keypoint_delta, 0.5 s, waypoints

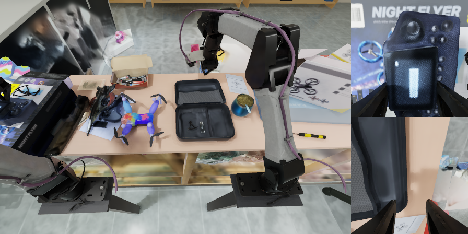R 144 464 587, -1 98 21, -9 -21 97, 36. L -533 366 279, -26 97 2, 11 1 99, 55. Camera 558, 1 83 56, 100 -1 0

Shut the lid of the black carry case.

R500500500500501496500499505 L501498499499499522495500484
